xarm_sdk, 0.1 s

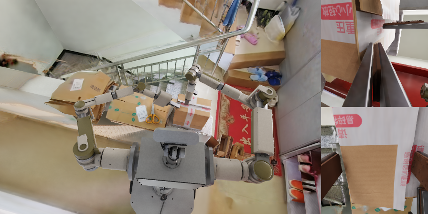R 522 -110 267, -9 2 -100, -98 15 9, 84. L 455 -44 266, -13 -92 -37, -5 -37 93, 0. Camera -161 49 1360, 48 2 -88, 9 -100 2
right.set_servo_cartesian([521.6, -109.8, 266.8, 174.6, 0.1, -98.5])
right.set_gripper_position(850)
left.set_servo_cartesian([455.1, -44.3, 265.7, 111.9, 0.3, -7.7])
left.set_gripper_position(0)

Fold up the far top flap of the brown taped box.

right.set_servo_cartesian([521.7, -109.9, 263.9, 174.6, 0.2, -98.5])
right.set_gripper_position(848)
